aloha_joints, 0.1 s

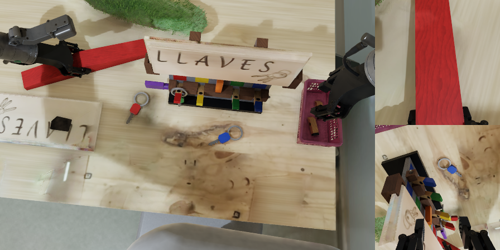R joints 139 44 -129 -111 -103 -53 -45, 362 -135 302, 5 22 -97, -97 23 0, 40. L joints -56 61 83 -52 -44 -5 -59, 480 388 24, 29 -58 -76, -89 -45 0, 47. Camera 130 53 841, 27 5 -96, 17 -99 0
[-0.980, 1.061, 1.442, -0.910, -0.766, -0.086, -1.029, 0.65, 2.420, 0.773, -2.257, -1.939, -1.797, -0.930, -0.782, 0.55]

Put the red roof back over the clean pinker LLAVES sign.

[-0.980, 1.061, 1.442, -0.910, -0.766, -0.086, -1.029, 0.48, 2.433, 0.827, -2.289, -1.969, -1.818, -0.933, -0.775, 0.55]
